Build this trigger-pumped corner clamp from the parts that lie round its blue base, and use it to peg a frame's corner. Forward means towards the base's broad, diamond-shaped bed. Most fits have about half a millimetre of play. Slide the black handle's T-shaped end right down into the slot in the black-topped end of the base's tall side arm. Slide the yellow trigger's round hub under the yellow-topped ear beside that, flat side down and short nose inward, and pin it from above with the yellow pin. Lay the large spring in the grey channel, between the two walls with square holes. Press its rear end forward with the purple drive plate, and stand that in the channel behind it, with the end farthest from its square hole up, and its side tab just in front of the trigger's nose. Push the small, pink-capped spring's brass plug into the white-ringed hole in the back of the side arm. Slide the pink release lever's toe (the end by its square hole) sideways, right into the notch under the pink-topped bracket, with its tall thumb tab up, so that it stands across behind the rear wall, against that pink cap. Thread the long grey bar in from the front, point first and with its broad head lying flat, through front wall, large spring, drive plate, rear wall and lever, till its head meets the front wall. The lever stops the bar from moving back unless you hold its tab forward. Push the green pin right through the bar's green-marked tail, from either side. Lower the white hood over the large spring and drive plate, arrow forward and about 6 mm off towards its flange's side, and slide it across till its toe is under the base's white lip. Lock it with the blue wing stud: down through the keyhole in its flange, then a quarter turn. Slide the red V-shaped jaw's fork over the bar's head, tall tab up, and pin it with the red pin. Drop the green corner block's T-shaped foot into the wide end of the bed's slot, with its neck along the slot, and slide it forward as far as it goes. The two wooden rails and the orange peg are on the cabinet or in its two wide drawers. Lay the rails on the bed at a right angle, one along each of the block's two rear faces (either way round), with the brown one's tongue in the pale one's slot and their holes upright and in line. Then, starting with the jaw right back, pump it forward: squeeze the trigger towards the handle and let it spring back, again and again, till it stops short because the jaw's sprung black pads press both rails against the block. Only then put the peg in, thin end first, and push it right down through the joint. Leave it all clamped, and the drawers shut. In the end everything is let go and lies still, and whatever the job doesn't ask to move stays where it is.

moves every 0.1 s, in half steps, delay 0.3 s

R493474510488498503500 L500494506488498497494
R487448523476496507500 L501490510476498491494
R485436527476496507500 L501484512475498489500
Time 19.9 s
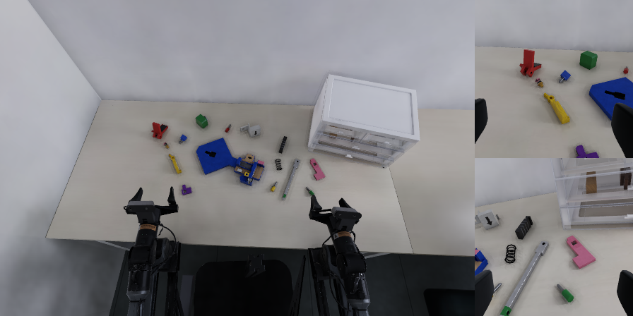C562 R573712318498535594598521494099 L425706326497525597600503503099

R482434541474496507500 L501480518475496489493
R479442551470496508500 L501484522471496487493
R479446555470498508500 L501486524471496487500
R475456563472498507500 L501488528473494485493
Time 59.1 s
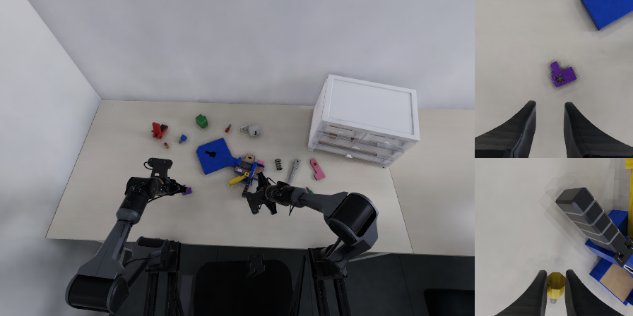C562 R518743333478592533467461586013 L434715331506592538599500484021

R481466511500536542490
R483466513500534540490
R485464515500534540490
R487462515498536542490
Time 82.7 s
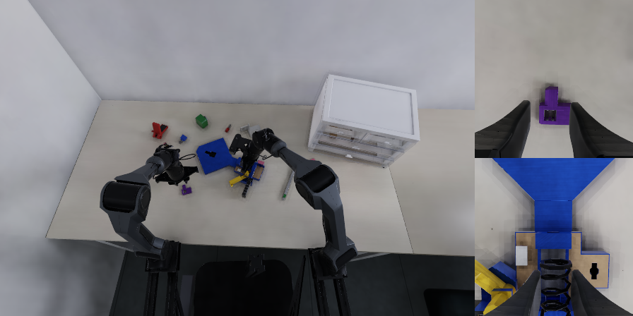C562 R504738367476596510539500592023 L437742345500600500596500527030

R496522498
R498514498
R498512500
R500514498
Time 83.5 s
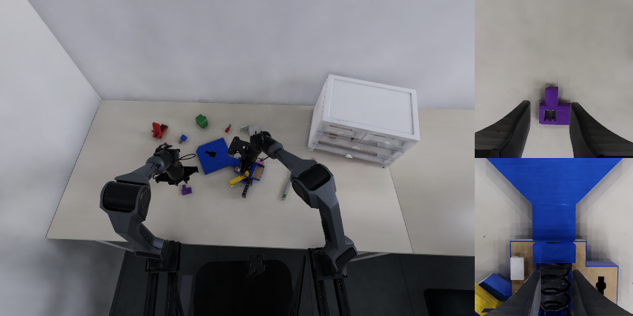C562 R502744367476596510539500592023 L437742345500600500596500527030

R498508498
R498506496
R498504496
R498504496
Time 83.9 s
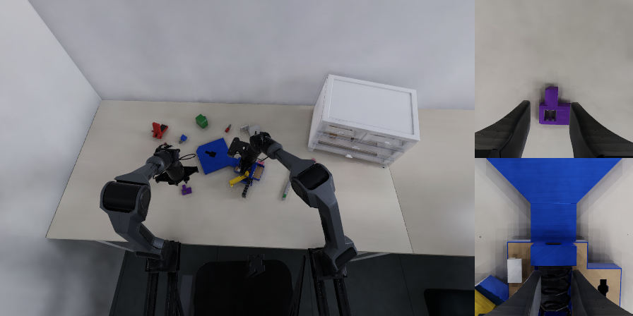C562 R502746368476597510539500592023 L437742345500600500596500527030

R498504498
R498504498
R498504498
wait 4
R500500500500500498514
R500500500500500498509
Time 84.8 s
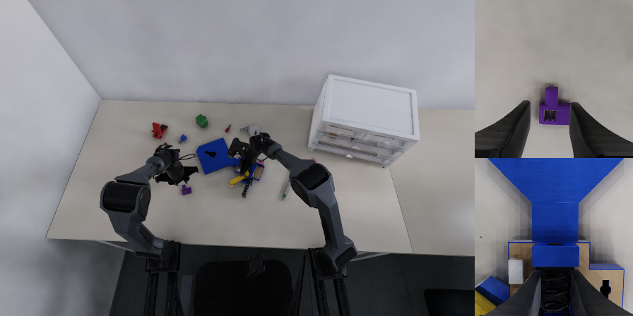C562 R502746367476597510539500592023 L437742345500600500596500527030

R500500500500500498505
R506498500
R506498502
R506498502
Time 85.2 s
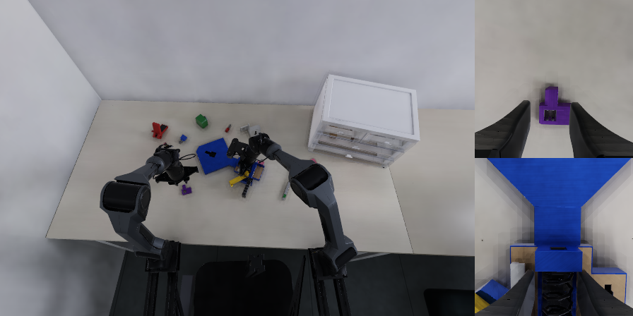C562 R501746367476596510538500592033 L437742345500600500596500527030

R506498502
R506498502
R504498500
hold
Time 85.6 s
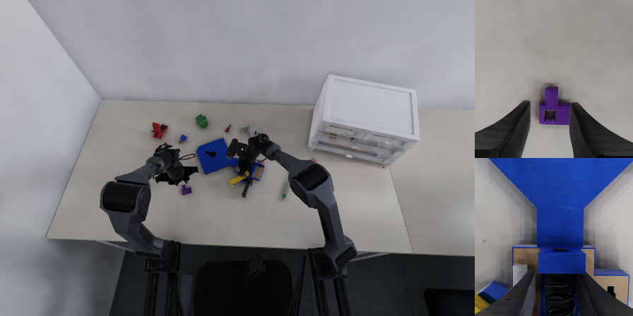C562 R501746367476597510538500592032 L437742345500600500596500527030

hold
hold
L502516500
L502530500
L502534498
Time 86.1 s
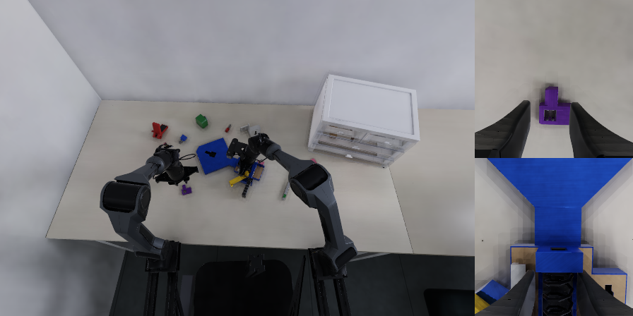C562 R501746367476597511538499592032 L437742345500600500596500527030

L502534494498502500500
L502530494
L502528494
L500520494
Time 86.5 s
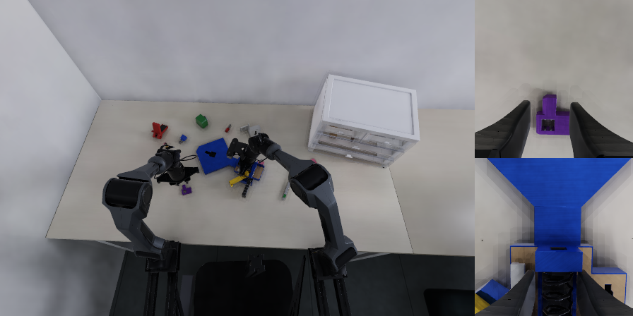C562 R501746367476597510538499592032 L438745346500600501596499527030

L500518492
L500518492
L500522492
L500522492
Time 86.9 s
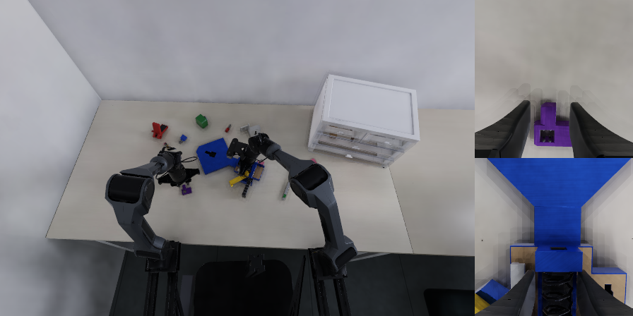C562 R501746367476597510538499592032 L438749346500600501596499526030

L500516492
L500510492
L500506492
L500504492
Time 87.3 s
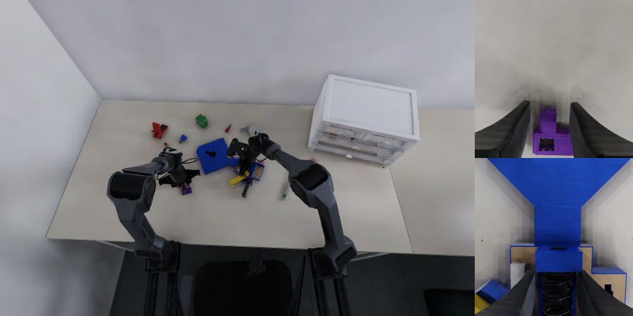C562 R501746367476597510538499592032 L438752346500600501596499526030

L500504492
L500502494
hold
hold
